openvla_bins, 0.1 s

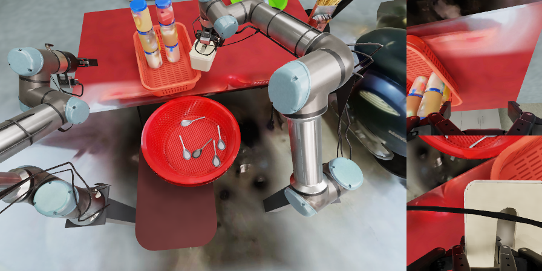R 41 -436 1018, 8 22 97, -96 -26 14, 43. L -493 -305 862, 2 -33 95, -100 0 2, 88. Camera 928, -1 -44 -90

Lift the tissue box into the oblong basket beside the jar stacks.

107 133 126 129 120 112 6 128 128 128 128 128 128 255
